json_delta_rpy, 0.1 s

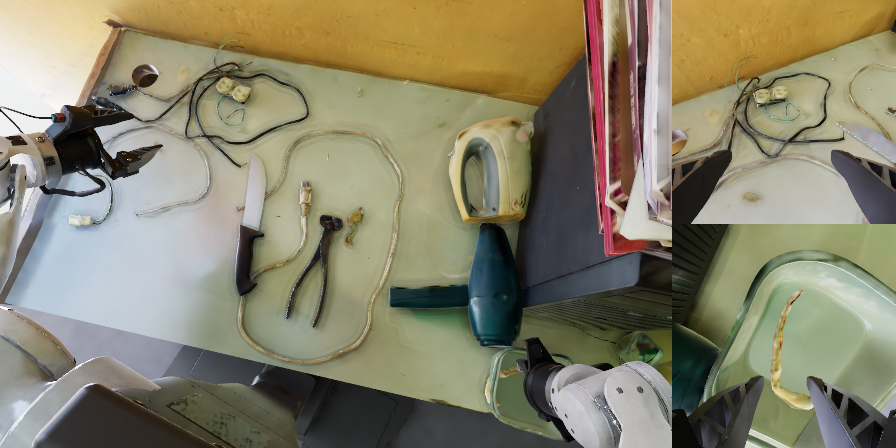R 243 -381 71, 4 0 -100, -74 -67 -3, 38. L 352 408 132, 73 -31 -61, -38 -93 1, 82. Camera 174 -69 842, 24 11 -97, 42 -91 0

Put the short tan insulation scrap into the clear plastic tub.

{"right": {"position": {"x": -1.6, "y": -1.3, "z": 14.1}, "rotation": {"roll": -0.1, "pitch": -0.1, "yaw": 0.0}, "grip": 0.47}}
